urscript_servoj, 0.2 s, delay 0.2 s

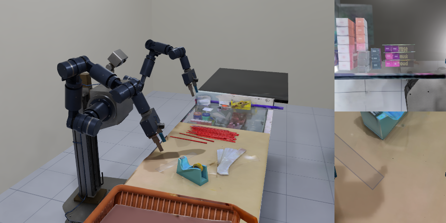R joints 75 77 69 91 9 48 -36, 502 -466 162, 44 4 -90, 11 -99 1, 92. L joints -74 69 59 -93 -146 65 -24, 545 348 179, 34 -5 -94, -14 -99 0, 92. Torso joints 491. Base. Head -1 43. Camera 808 -1734 799, -20 92 -34, 98 22 0
servoj([1.3129, 1.3450, 1.1996, 1.5885, 0.1555, 0.8395, -0.6288]) # right
rq_move(1) # right
servoj([-1.2830, 1.2049, 1.0338, -1.6144, -2.5457, 1.1363, -0.4134]) # left
rq_move(1) # left
set_torso([0.491])
set_base([0.000, 0.000, 0.0000])
set_head([-0.0187, 0.7479])

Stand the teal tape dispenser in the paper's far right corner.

set_base([0.020, -0.004, 0.0057])
set_head([-0.0187, 0.7463])
